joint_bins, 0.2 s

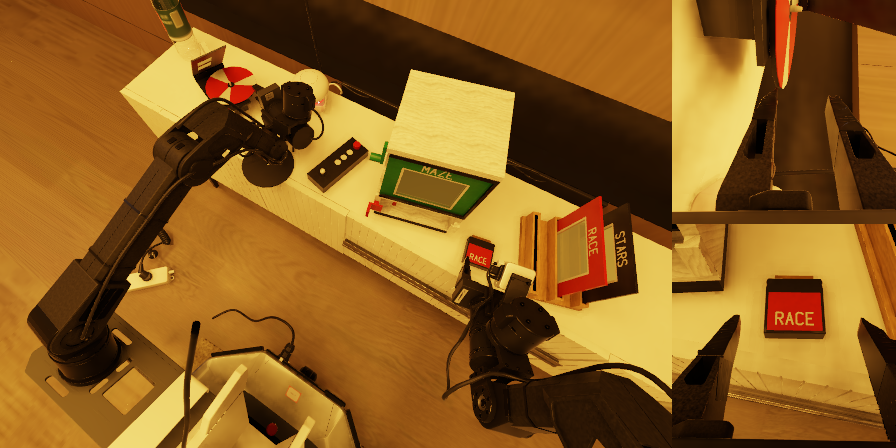R joints 20 110 -35 -74 -11 -5, 453 -195 345, 87 17 -47, 19 -98 1, 70. L joints -6 135 -100 -45 75 -106, 563 434 348, 34 93 -15, 6 13 99, 27. Camera 183 -33 919, 32 21 -92, 54 -84 0

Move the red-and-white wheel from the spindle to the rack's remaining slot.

128 128 128 128 128 128 177 129 133 123 130 128 124 66
